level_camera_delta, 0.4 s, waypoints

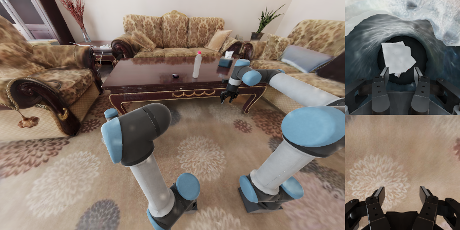R 434 496 711, 0 100 0, 98 0 18, 60. L -400 758 516, -4 100 -5, -70 1 71, 45. Camera 970, 1 67 74, 100 -2 0

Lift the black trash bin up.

R500500500500500500500 L494390509501500500511
